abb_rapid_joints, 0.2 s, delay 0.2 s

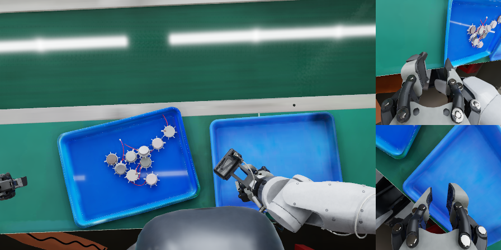R joints -11 -28 -27 -129 -24 30 36, 267 -131 88, 28 33 -90, 74 -67 -2, 27. L joints 124 -29 -117 -103 -5 2 -65, 279 422 138, 23 -41 -88, 19 -87 45, 28. Camera 191 12 1294, 18 -1 -98, -5 -100 0
T_ROB_R: MoveAbsJ [-11.5,-28.4,-26.9,-129.3,-23.7,29.7,36.0], vmax, fine, tool0;
T_ROB_R: g_MoveTo 27.5;
T_ROB_L: MoveAbsJ [123.5,-29.4,-116.5,-103.1,-4.5,2.3,-65.0], vmax, fine, tool0;
T_ROB_L: g_MoveTo 28.3;

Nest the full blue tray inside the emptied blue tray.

T_ROB_R: MoveAbsJ [-18.7,-39.8,-12.5,-116.3,-4.1,31.9,37.0], vmax, fine, tool0;
T_ROB_R: g_MoveTo 28.3;
T_ROB_L: MoveAbsJ [119.4,-29.4,-106.9,-104.6,-2.8,5.3,-59.3], vmax, fine, tool0;
T_ROB_L: g_MoveTo 27.5;
